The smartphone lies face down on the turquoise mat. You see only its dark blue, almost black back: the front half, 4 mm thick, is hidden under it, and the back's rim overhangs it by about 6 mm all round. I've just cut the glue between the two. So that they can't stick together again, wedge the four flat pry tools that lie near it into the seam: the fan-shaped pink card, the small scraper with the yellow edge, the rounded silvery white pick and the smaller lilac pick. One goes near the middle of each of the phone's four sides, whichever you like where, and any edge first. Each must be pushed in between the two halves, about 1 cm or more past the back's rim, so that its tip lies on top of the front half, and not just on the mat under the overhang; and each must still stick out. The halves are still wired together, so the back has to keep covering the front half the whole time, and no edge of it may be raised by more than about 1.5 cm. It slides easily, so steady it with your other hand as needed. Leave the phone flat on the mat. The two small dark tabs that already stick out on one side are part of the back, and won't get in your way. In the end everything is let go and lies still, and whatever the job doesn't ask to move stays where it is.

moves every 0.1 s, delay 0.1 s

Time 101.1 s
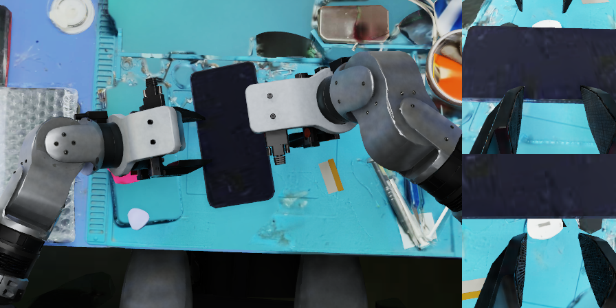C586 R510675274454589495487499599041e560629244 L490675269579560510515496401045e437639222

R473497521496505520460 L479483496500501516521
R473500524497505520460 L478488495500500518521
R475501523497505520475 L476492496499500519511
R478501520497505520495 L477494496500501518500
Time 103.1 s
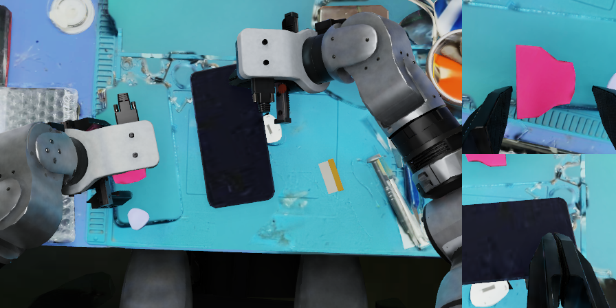C586 R496674285425566496495501600000e551633247 L467677262529596502521495402065e427628227

L503494507504502499500
L503495506503502499500
L502497504
L501499502
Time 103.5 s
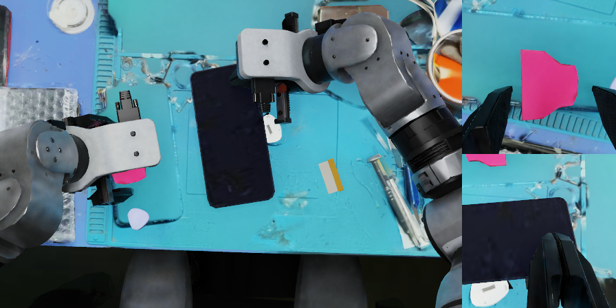C586 R496674285425566496495501600000e551633247 L468676263530595504519498402065e428628227

hold
hold
L500503500
L501506500
L501509500
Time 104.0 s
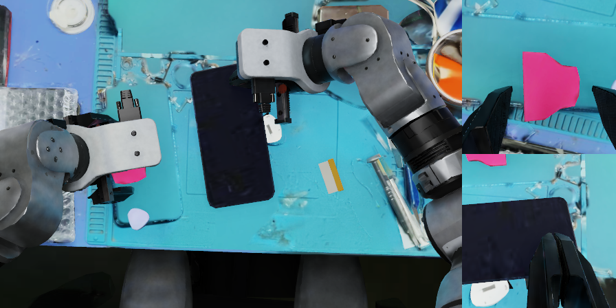C586 R496674285425566496495501600000e551633247 L468676263530595504519499402065e428628227

L501509498
L499509496
L499509494
L499508494
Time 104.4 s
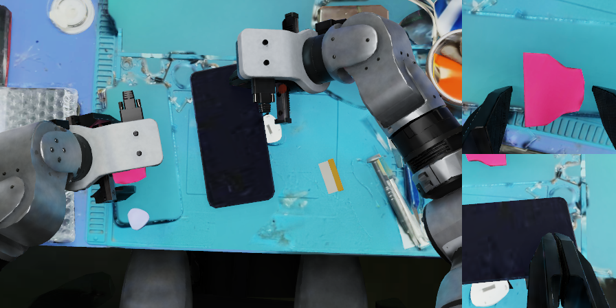C586 R496674285425566496495501600000e551633247 L468679263530595504519499402065e428629227

L499505496
L500504497
L500503497
L499503496
